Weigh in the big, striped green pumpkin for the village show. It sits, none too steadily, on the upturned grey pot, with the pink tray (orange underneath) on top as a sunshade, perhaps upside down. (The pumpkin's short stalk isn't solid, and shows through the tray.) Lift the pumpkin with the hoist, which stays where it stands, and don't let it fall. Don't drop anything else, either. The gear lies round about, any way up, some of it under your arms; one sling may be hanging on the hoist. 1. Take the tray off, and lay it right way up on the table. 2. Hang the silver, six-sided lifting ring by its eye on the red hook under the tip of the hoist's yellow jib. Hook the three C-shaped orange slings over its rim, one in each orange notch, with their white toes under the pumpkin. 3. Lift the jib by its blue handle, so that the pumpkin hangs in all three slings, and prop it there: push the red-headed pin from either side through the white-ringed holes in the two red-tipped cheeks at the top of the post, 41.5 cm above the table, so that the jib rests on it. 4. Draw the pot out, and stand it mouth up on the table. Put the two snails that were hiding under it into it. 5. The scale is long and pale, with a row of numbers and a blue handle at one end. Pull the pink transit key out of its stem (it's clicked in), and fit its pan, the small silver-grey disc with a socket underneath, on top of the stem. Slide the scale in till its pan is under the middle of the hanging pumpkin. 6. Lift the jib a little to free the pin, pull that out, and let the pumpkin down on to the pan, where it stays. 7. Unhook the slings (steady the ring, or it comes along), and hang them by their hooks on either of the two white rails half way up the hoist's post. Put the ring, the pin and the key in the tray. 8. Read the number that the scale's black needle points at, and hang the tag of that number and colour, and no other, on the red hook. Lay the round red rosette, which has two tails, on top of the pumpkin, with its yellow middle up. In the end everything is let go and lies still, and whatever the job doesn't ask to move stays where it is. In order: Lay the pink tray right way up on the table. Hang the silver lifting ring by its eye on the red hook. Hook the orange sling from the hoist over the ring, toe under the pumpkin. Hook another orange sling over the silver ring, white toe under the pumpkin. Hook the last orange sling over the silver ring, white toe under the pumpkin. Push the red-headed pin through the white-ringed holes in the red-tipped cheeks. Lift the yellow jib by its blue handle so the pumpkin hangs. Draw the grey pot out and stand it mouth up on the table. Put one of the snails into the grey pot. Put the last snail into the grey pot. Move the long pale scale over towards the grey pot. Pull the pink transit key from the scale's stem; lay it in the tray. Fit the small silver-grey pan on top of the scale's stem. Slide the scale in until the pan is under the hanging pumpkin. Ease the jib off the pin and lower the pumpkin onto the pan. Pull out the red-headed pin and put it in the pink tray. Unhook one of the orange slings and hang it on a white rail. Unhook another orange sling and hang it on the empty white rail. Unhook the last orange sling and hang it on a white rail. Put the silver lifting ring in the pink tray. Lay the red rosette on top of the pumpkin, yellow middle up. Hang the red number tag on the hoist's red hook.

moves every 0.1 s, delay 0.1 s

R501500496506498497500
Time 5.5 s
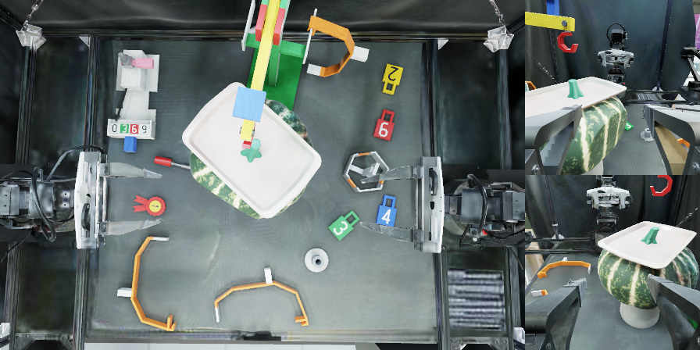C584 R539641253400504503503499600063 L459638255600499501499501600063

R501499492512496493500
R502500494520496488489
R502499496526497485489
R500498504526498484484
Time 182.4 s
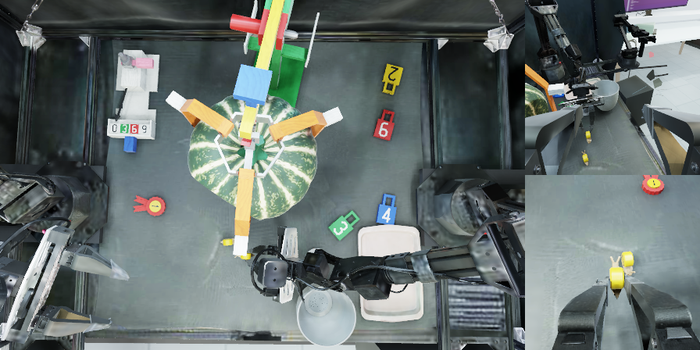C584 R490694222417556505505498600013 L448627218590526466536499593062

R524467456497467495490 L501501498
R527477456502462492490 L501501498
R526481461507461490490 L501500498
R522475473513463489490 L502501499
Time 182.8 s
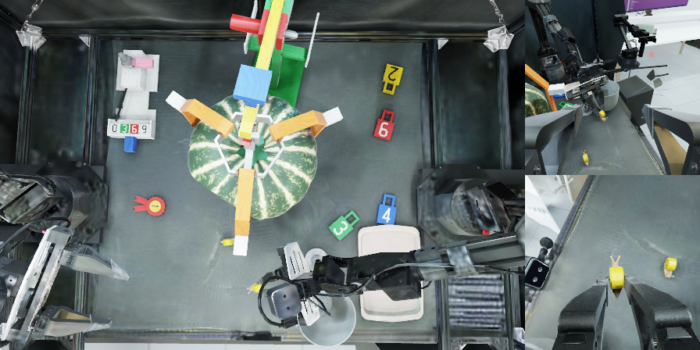C584 R497685209425561477471502596013 L448627218590526466535499593062

R519467482517465489490 L501501498
R526466488523468488490 L501501498
R532466491525470487490 L502501498
R540476489527472483490 L502500498
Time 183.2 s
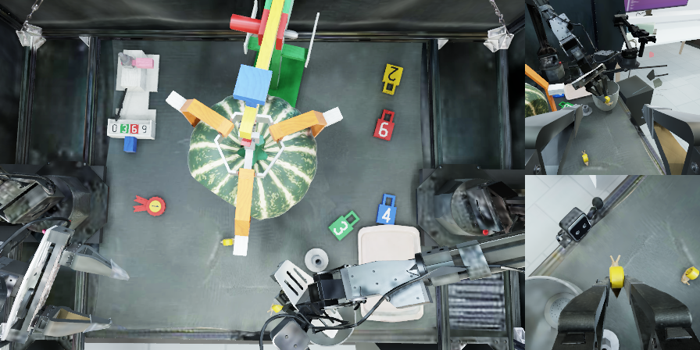C584 R508678201456582463429493570013 L448627218590526466536499593062

R545484487527474480490 L501501498
R544498487527479479490 L501501498
R543509486527482478490 L501501498
R532522489520487484490 L502501499
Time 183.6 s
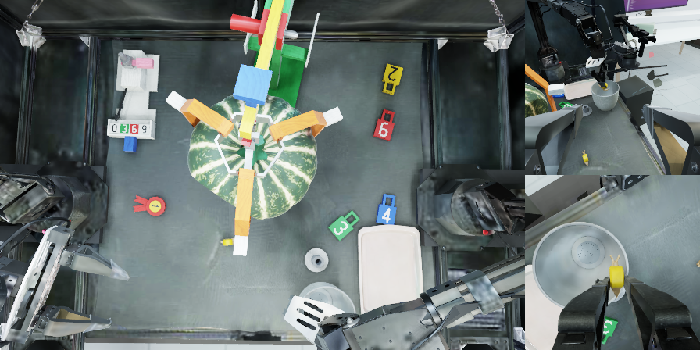C584 R525675197488598485410496544013 L448627218590526466536499593062

R521531493514491489490 L502501499
R508534496506496495490 L501501498
R503535499502499498490 L501501498
R500536499 L502501498
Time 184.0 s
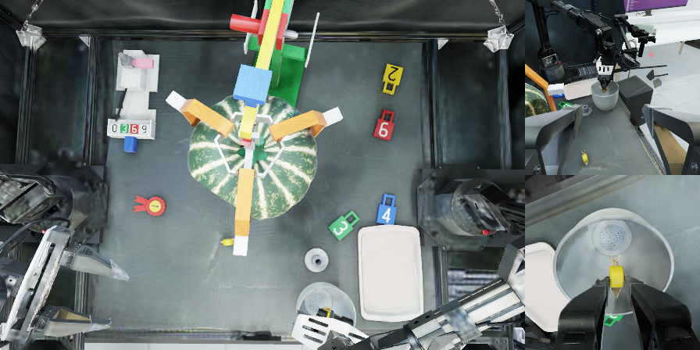C584 R532686195502600501406502534013 L448627218590526466536499593062

R500536499 L502501499
R500536499 L502501499
R500535499 L501501498
R500522499500500500514 L502501498
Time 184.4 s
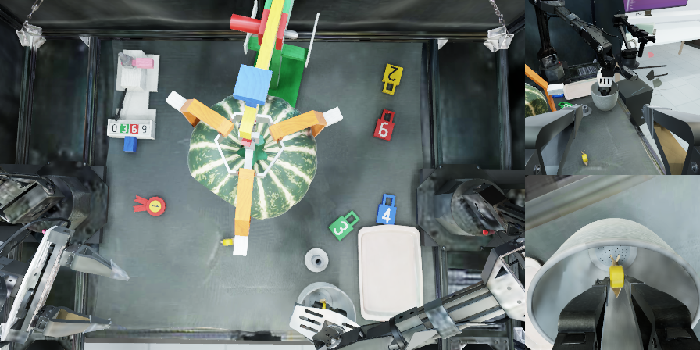C584 R532699195502600501406502534013 L448627218590526466536499593062

R500509499500500500512 L502501499
R500501499500500500509 L502501499
L501501498
L502501498
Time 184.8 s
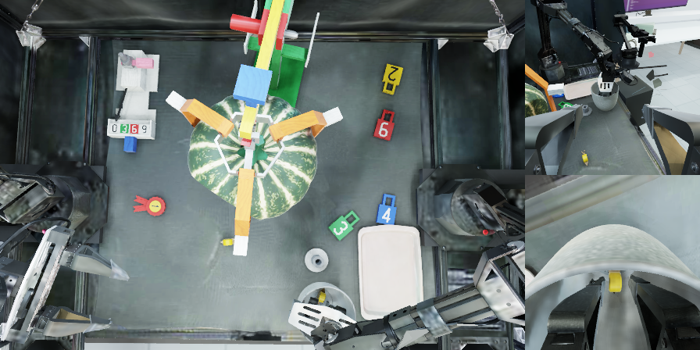C584 R532703195502600501406501534023 L448627218590526466536499593062

L502501498
R497480497498500501500 L502501499
R494460495497500503500 L502501498
R493441495497500504500 L502501498
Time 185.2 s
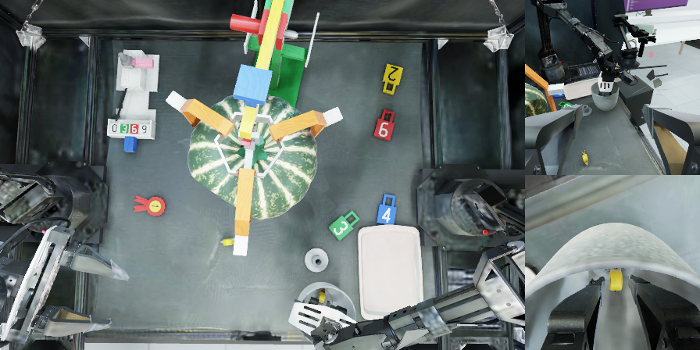C584 R532701195503600502406502534023 L448627218590526466536499593062

R494431496497500504500 L502501498
R497435498498500502500 L502501498
R498441499 L502501499
R498461498
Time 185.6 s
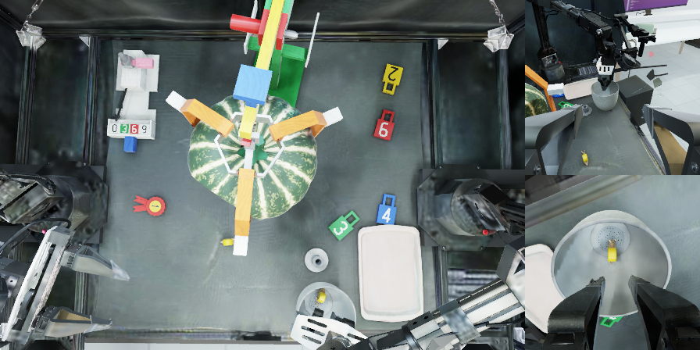C584 R531682195501600501406501534023 L448627217590527466536499593062

R498478498
R498490498
R499496498499500501500
R499498499
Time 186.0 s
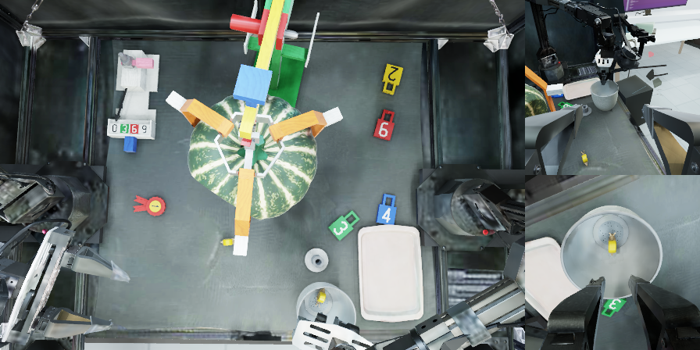C584 R531677195501600501406501534023 L448627217590527466536499593062

R499498499
R498497499
R499497499
R499497499
R499498499
R499497499
R498497499
R499498499
R498497499
R499497499
R499497499
R499498499
R499498499
R486490504499507507500
R472482509498514513500
R458485521502521520500
R448492531506526523500
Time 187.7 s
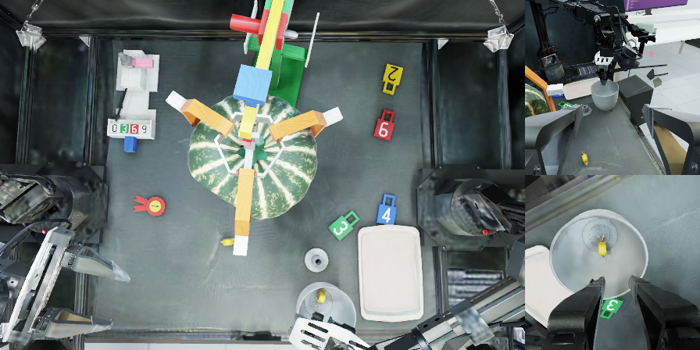C584 R528675195496600501409496541023 L448627217590527466536499593062

R442508539511527525500
R439522543516525525500
R440534534511526524506
R442540524504527524506
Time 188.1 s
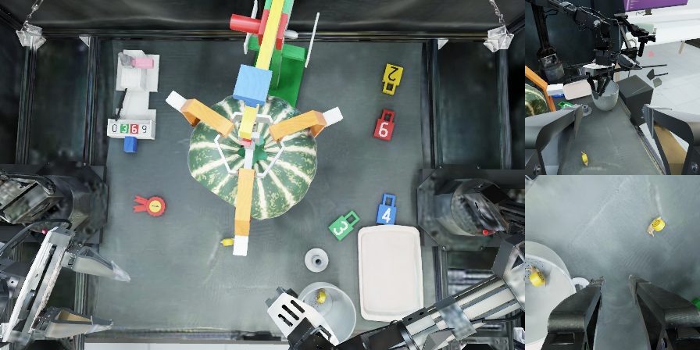C584 R509676207469593518434465567023 L448627217590527466536499593062

R447538521496529524500
R451534522491529524500
R457529531490527522500
R462528540490526520500
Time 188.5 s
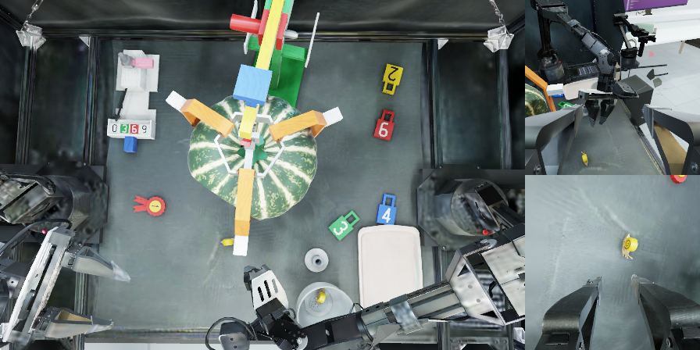C584 R489691216451581532482455587029 L448627217590527466536499593062

R472528537494517512500
R482529530498508506500
R492519516
R498510508
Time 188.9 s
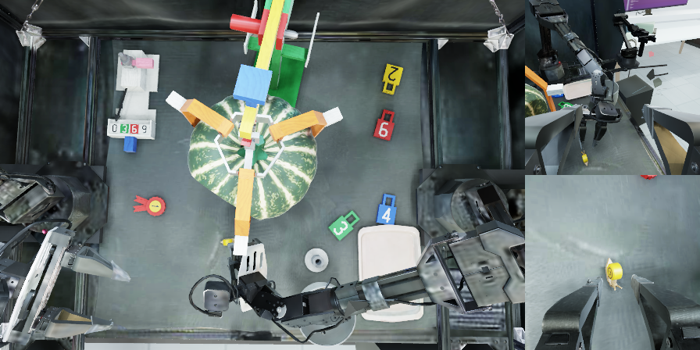C584 R480699226446576536507461592029 L448627217590527466536499593062

R500505504
R502505504
R501503504
R502504503
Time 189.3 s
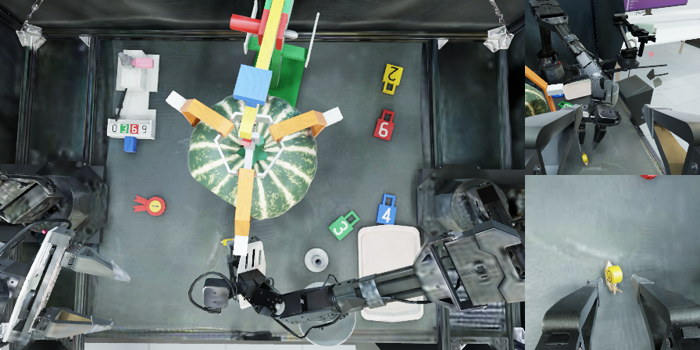C584 R479700227445575536507461592029 L448627217590527466536499593062

R501503504
R501503503
R501503503
R501503504
R501503504
R502504504
R501503504
R501503503
R498509506501502499500
R496514508501504499500
R494514510501505500500
R494511510501505500500
R494507509501503501500
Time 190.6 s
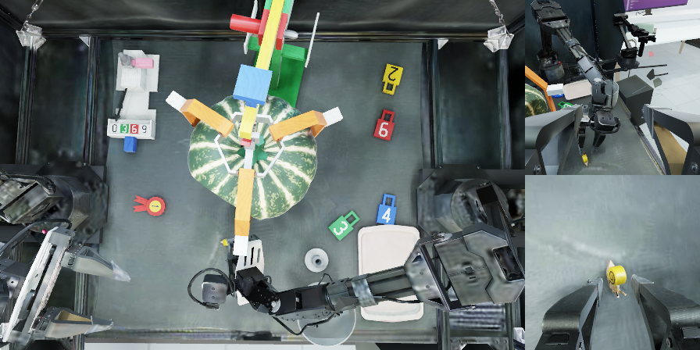C584 R479705228447576538509461592029 L448627217590527466536499593062

R494506508
R494505508501502501500
R494505507
R497504505
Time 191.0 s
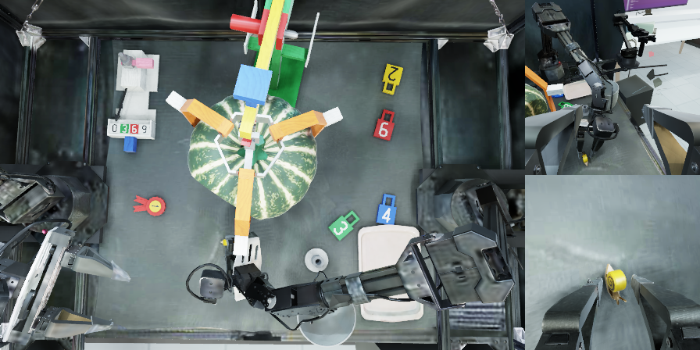C584 R478707229448576539511460591029 L448627217590527466536499593062

R499502503
R499501502
R499500503
R499500503
